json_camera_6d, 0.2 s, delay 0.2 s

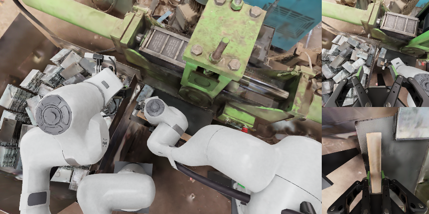R -18 82 968, 0 23 97, 46 -86 21, 35. L -170 -71 646, 5 -26 96, 99 10 -3, 87. Camera 996, 0 -25 -97
{"right": {"position": [-0.018, 0.082, 0.968], "rotation": [-0.888, -0.446, 0.109, 0.459, -0.864, 0.208], "gripper": 0.035}, "left": {"position": [-0.170, -0.071, 0.646], "rotation": [0.091, -0.961, -0.263, 0.994, 0.102, -0.029], "gripper": 0.087}}

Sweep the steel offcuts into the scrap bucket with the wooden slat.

{"right": {"position": [-0.021, 0.086, 0.987], "rotation": [-0.900, -0.420, 0.114, 0.436, -0.872, 0.222], "gripper": 0.020}, "left": {"position": [-0.170, -0.071, 0.646], "rotation": [0.091, -0.961, -0.263, 0.994, 0.102, -0.029], "gripper": 0.088}}
